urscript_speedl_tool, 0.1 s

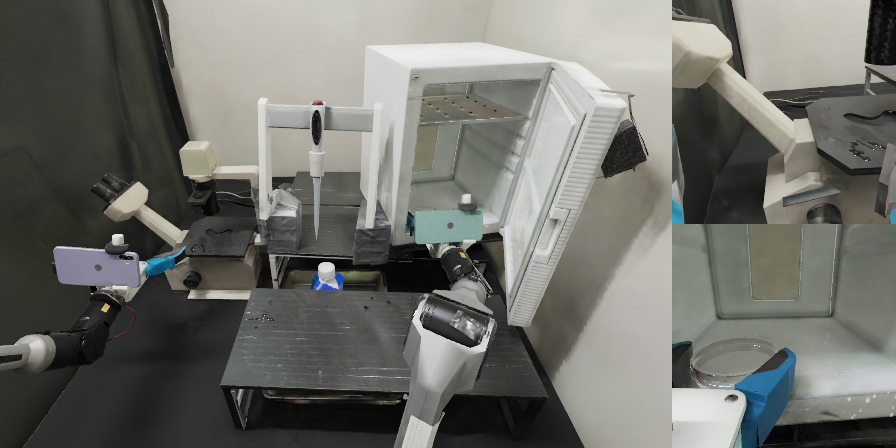R 243 505 788, -2 3 100, 100 -1 2, 92. L -458 530 691, 2 4 100, 100 7 -2, 116. Camera 599, 0 56 83, 100 0 0

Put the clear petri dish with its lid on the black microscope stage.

speedl(in_tool([0.032, 0.007, -0.003, -0.10, 0.02, 0.00]), a=5) # right
rq_move(63) # right
speedl(in_tool([0.000, 0.000, 0.000, 0.00, 0.00, 0.00]), a=5) # left
rq_move(0) # left
